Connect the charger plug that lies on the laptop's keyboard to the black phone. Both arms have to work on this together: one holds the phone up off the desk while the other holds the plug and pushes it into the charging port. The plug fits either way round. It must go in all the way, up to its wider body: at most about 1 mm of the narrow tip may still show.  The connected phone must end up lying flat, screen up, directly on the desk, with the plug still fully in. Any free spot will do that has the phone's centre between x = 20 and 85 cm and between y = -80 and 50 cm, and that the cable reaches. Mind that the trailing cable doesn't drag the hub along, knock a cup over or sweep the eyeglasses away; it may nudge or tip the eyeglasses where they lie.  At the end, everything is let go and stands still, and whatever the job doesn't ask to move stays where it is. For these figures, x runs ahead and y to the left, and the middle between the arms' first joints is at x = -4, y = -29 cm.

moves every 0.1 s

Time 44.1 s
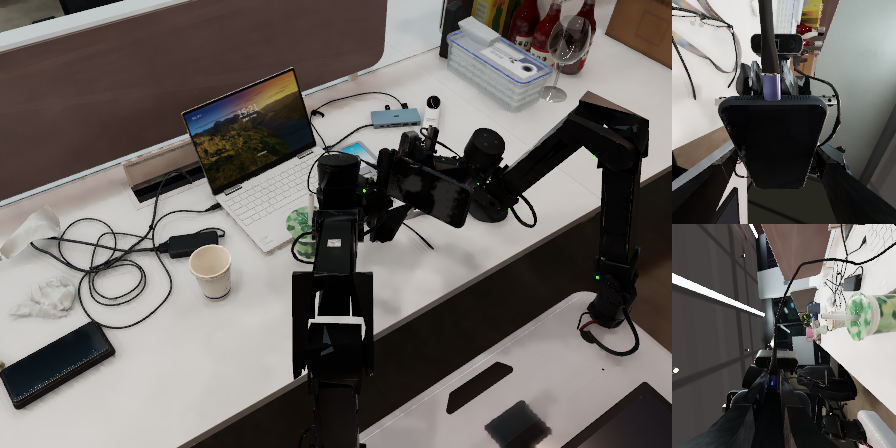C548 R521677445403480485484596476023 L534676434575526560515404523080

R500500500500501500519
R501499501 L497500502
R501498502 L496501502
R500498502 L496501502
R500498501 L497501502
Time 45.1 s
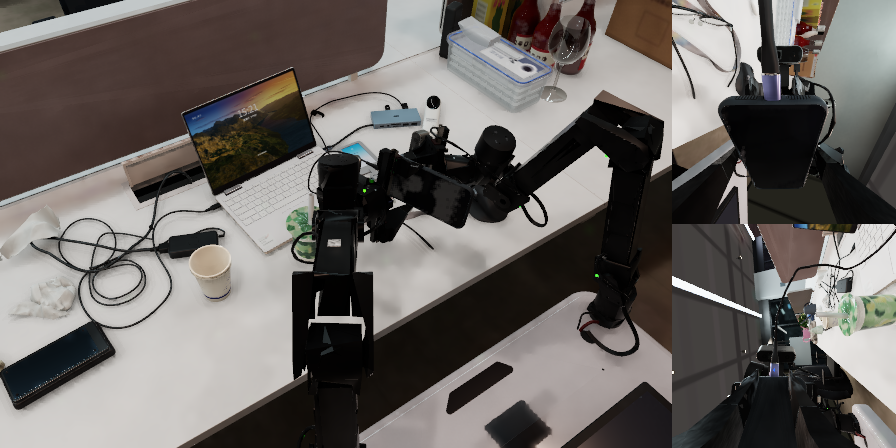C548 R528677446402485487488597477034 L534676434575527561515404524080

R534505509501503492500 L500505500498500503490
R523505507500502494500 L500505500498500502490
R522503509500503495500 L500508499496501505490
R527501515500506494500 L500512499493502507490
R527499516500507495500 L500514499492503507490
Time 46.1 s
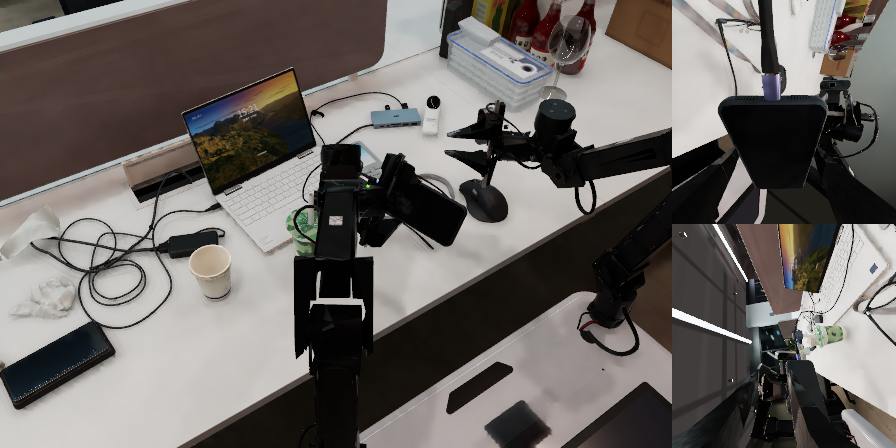C548 R555674461401501513498598479034 L532687435568554549538416540080

R520500513499507495500 L500519495489504510490
R512501508499504497500 L500521493489504510490
R510500507500503498500 L499523494487504512490
R507498505 L499527493485505514490
R502499502 L498529491483505515490
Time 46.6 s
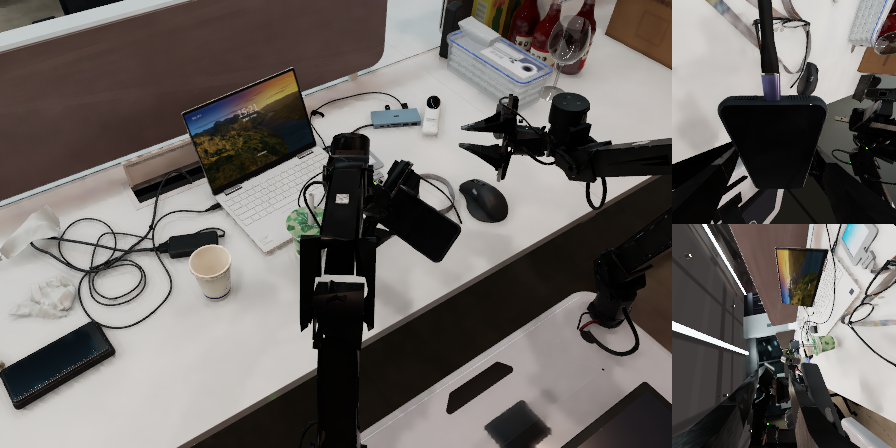C548 R561674465402505521501598478034 L531696435557574535556434550080

L498529490483505515490
L497528490483505515490
L496528489482505516490
L496528489482504516490
L496528487482504516490
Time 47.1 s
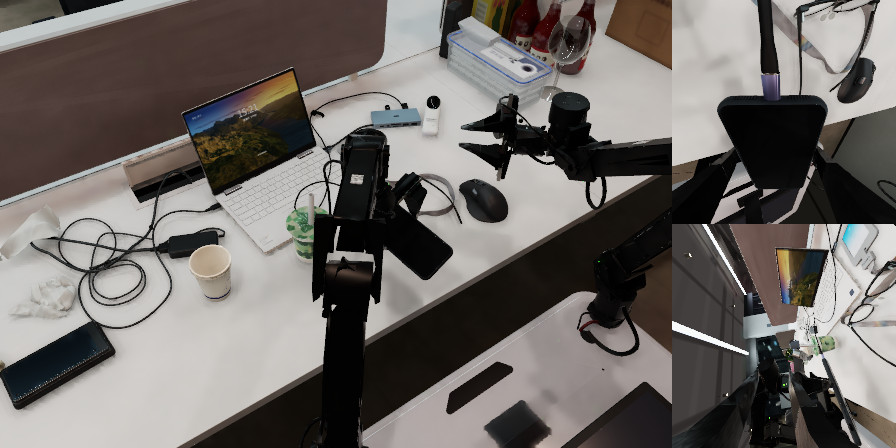C548 R561674465402505521501598479034 L530708435538591514573461557080

L496527487482504516490
L495527487481504516490
L494526486481504516490
L493526485483503514490
L492525486484503513490
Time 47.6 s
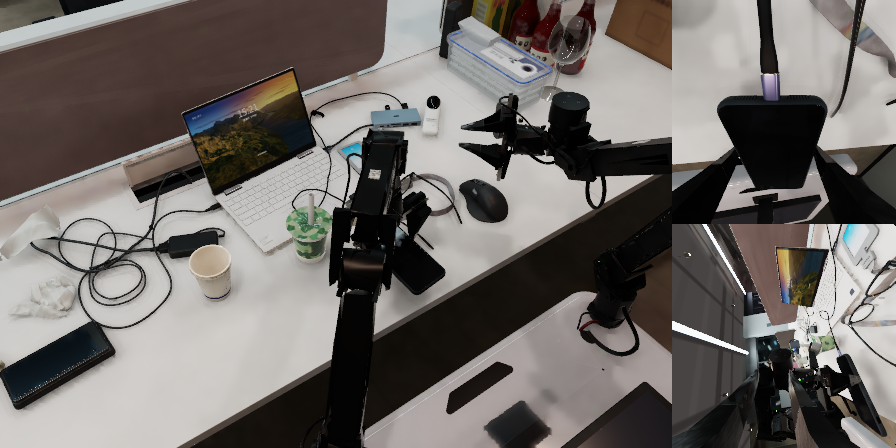C548 R561674465402505520501598479034 L529720435517598493581490557080

L492523490488502509490
L492520491491501506490
L493513491493501504490
L494510492494501503490
L494510491495500502490
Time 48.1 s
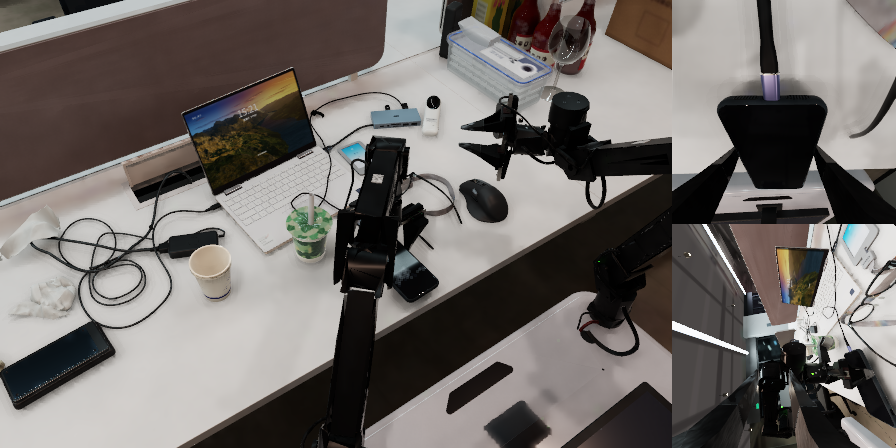C548 R561674465402505520501598479034 L528728436512599488583497556080

L494510491495500502490
L495508491495500502490
L496507491495500502490
L496509490494500502490
L496509489494500502490
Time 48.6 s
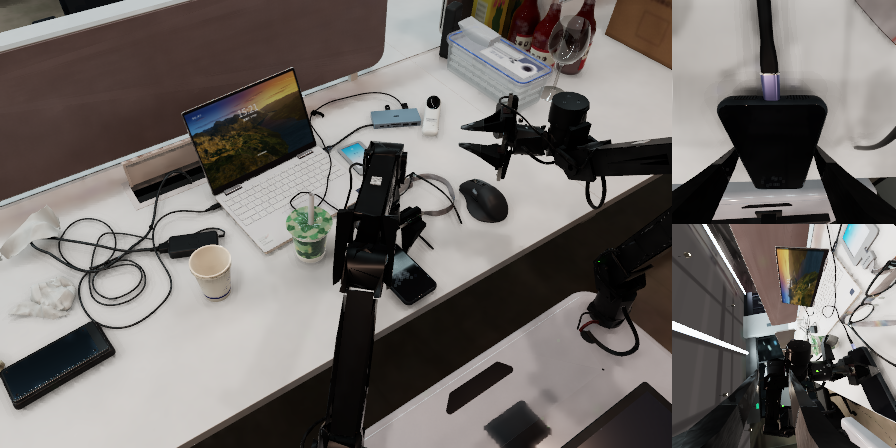C548 R561674465402505520501598479034 L527731437512599488583497556080

L496508488494500502490
L496506488495500502490
L496504488494500502490
L496504488495501502490
L497503488495501502490
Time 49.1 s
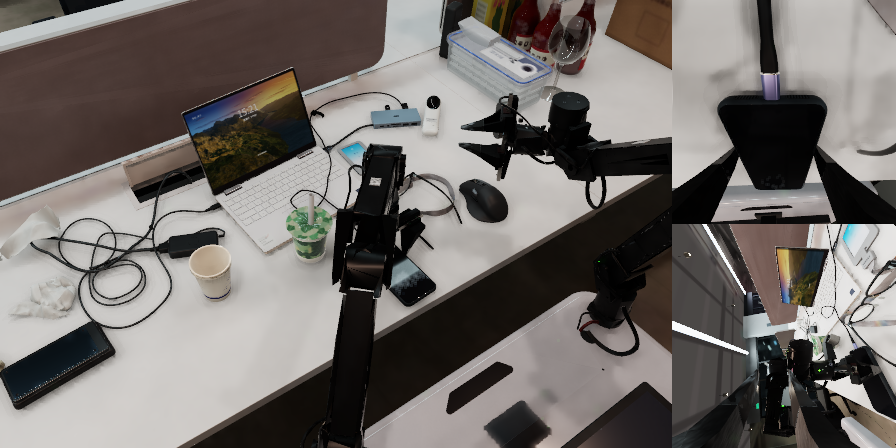C548 R561674465402505520501598479034 L527732437512599488582497557080

L496503488495501503490
L496503488494500503490
L498502490495500502490
L499502492496500501490
L500501495
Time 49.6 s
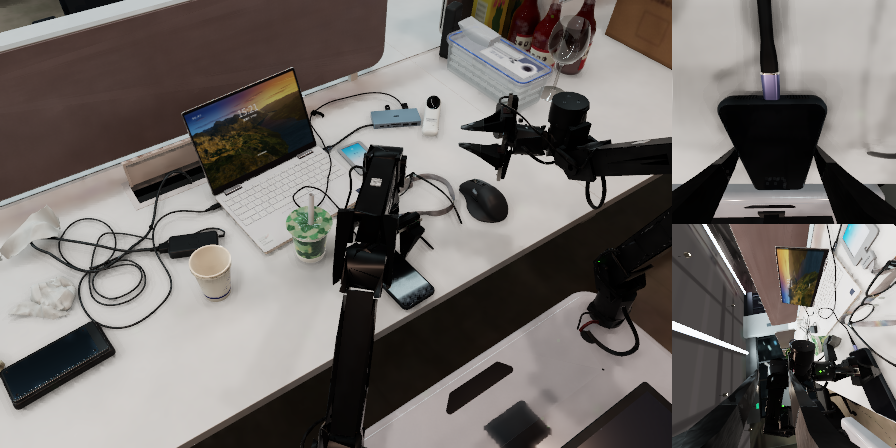C548 R561674465402505520501598479034 L526733435510598485583500556080

L500501497
L500501497
L500501497
L500501498
L500500498
L500500498
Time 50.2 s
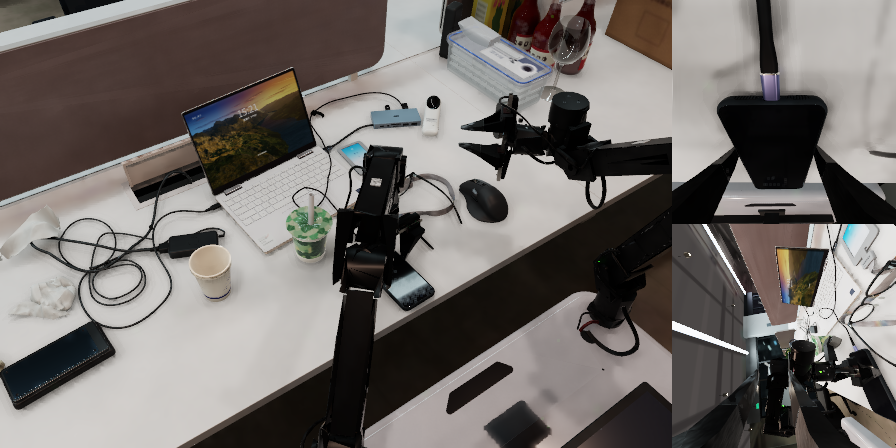C548 R561674465402505520501598479034 L526733435510598484583501556080

hold
hold
hold
hold
L500500501500500500514
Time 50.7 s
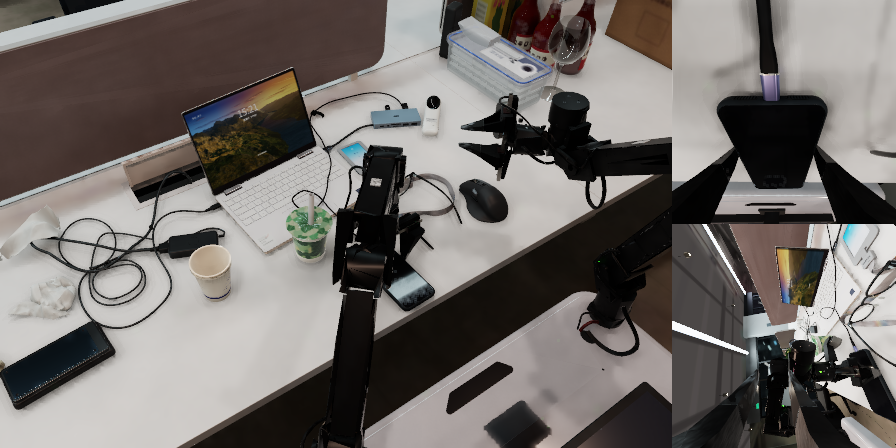C548 R561674465402505520501598479034 L526733434510598484583501556080

L500500501500500500508
L500500501501500500507
L500499504
L499498504
L500498503
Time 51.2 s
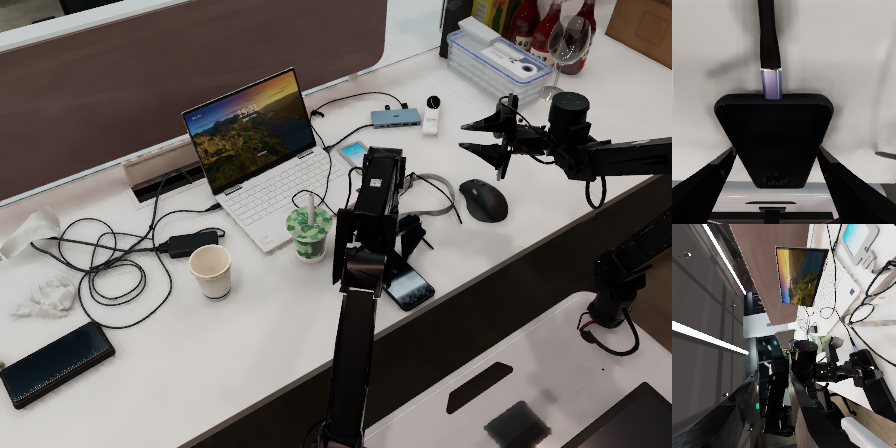C548 R561674465402505520501598479034 L526733434511598482583501556087

L500498502
L500496501
L500494501
L500488500
L500482500501500501500
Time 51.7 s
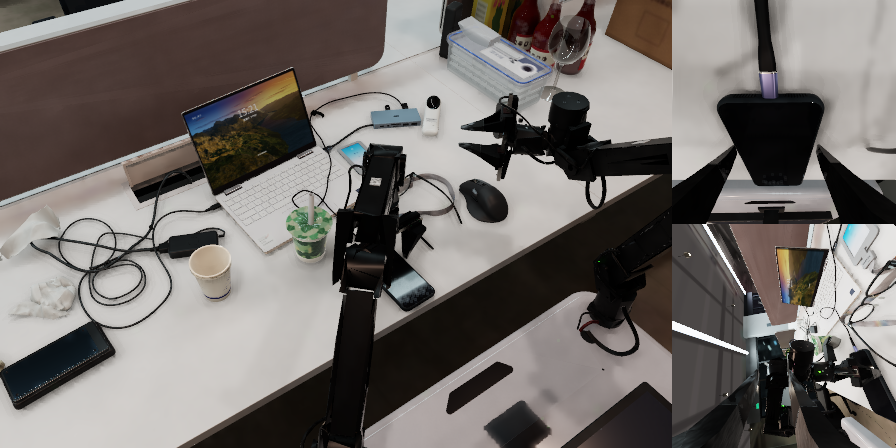C548 R561674465402505520501598479034 L526731435511598484583500556087

L500475496504500504500
L500471494508500507500
L501468493512500509500
L501468494515500511500
L500472495515500511500
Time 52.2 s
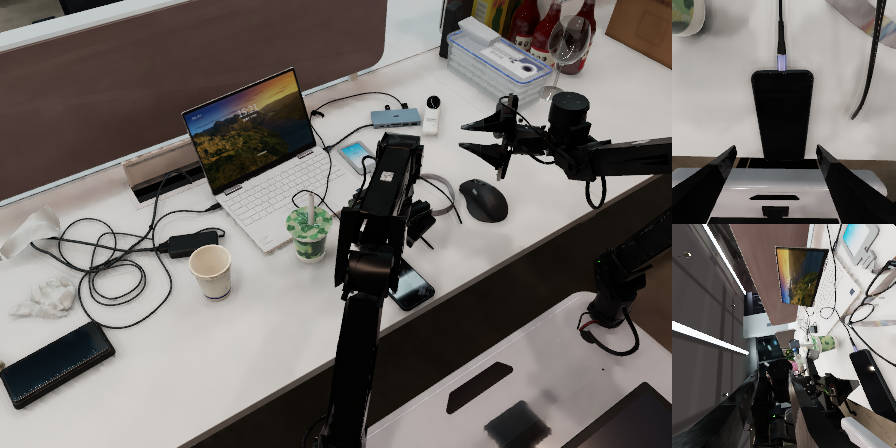C548 R561674465402505520501598479034 L527718431501600496583502555087

L500475497514499510500
L499482499511499508500
L498488500508499506500
L498495501504499503500
L499498501
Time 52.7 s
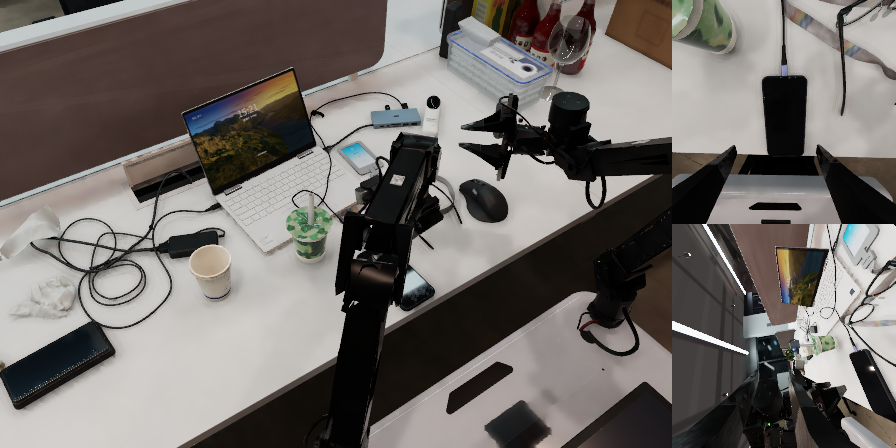C548 R561674465402505520501598479034 L527709429490599511583502555087

hold
hold
hold
hold
hold
hold
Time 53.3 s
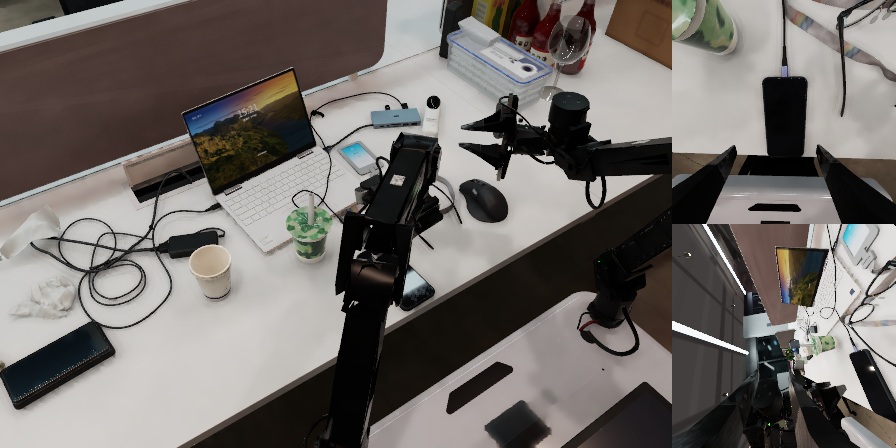C548 R561674465402505520501598479034 L527709429490599511583502556087

hold
hold
hold
hold
hold
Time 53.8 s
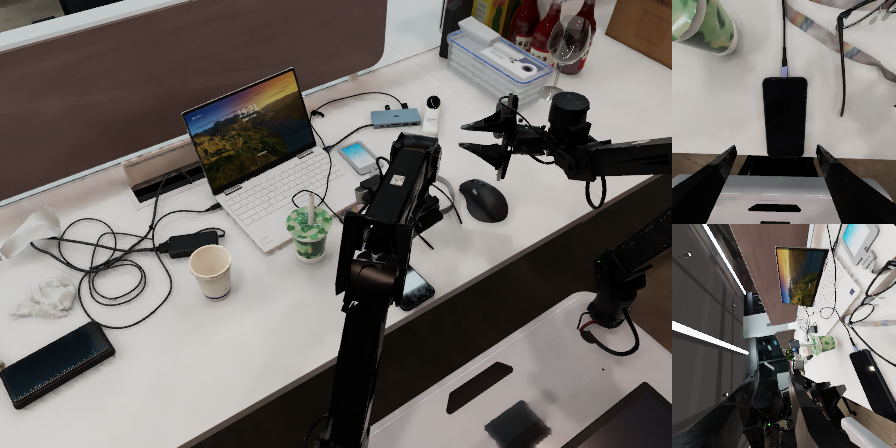C548 R561674465402505520501598479034 L527709429490599512583502556087

hold
hold
hold
hold
hold
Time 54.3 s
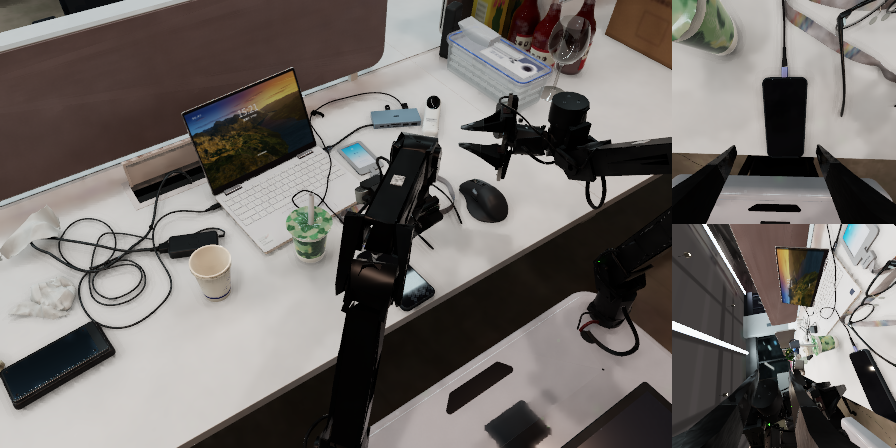C548 R561674465402505520501598479034 L527709429490599512583502556087

hold
hold
hold
hold
hold
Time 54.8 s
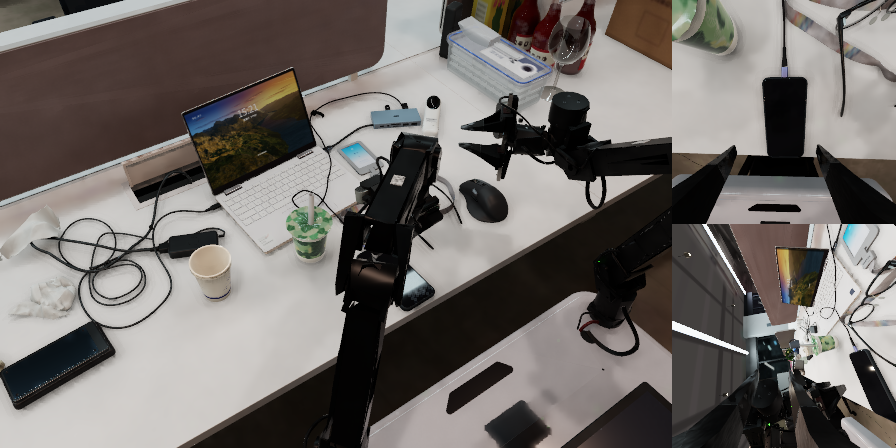C548 R561674465402505520501598479034 L527709429490599512583502556087

done
